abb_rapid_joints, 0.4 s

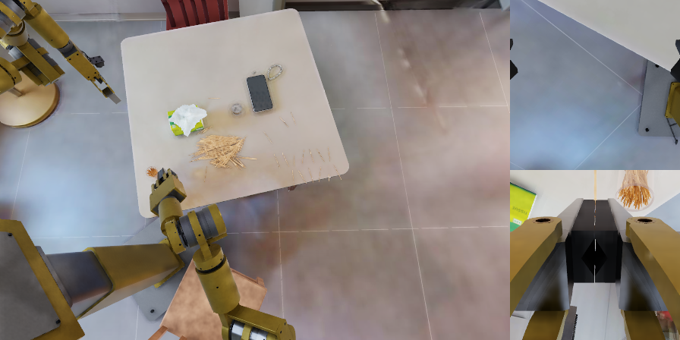R joints -37 87 45 -87 53 83 154, 333 113 149, 4 64 -77, -99 -10 -13, 0. L joints 34 50 -63 -114 -76 135 -70, 353 480 134, 1 -2 -100, 2 -100 2, 90. Camera 431 -220 952, 17 19 -97, 78 -63 1
T_ROB_R: MoveAbsJ [-37.0,87.0,44.7,-86.9,53.0,83.3,153.8], vmax, fine, tool0;
T_ROB_R: g_MoveTo 0.3;
T_ROB_L: MoveAbsJ [34.0,49.7,-63.5,-114.0,-76.5,134.8,-69.9], vmax, fine, tool0;
T_ROB_L: g_MoveTo 90.4;

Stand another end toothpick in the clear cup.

T_ROB_R: MoveAbsJ [-36.9,89.9,43.8,-85.6,51.2,83.0,154.9], vmax, fine, tool0;
T_ROB_R: g_MoveTo 0.0;
T_ROB_L: MoveAbsJ [33.9,49.5,-63.6,-113.8,-76.4,134.8,-69.6], vmax, fine, tool0;
